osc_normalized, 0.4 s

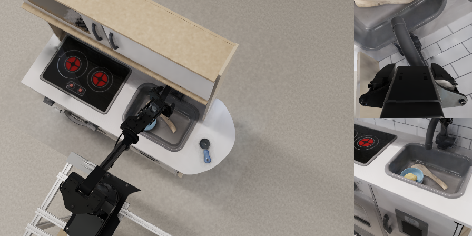R 368 -22 197, 61 1 -79, 36 89 29, 56. Camera 143 -195 1261, 17 10 -98, 50 -86 0

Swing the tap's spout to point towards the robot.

[-0.201, 0.177, 0.059, 0.213, 0.132, -0.322, -1.00]
